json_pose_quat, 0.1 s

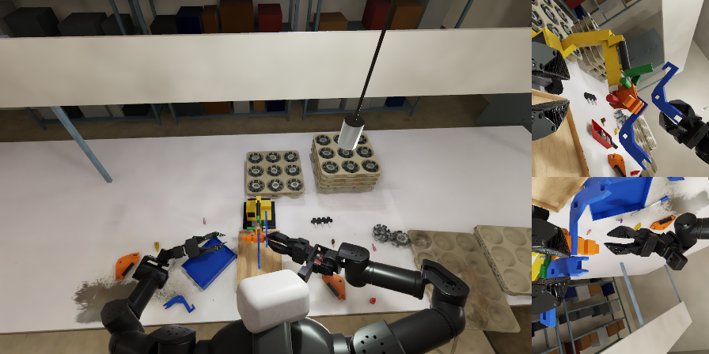R 414 -18 304, 50 84 -21, 40 0 92, 24. L 479 180 192, 28 -96 -7, -85 -21 -48, 25. Camera -57 16 1258, 64 -3 -77, -5 -100 0
{"right": {"position": [0.414, -0.018, 0.304], "rotation": [0.058, 0.331, 0.705, 0.624], "gripper": 0.024}, "left": {"position": [0.479, 0.180, 0.192], "rotation": [0.259, 0.459, -0.572, 0.629], "gripper": 0.025}}

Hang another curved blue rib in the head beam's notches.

{"right": {"position": [0.409, -0.012, 0.299], "rotation": [0.045, 0.336, 0.704, 0.624], "gripper": 0.000}, "left": {"position": [0.479, 0.181, 0.192]}}
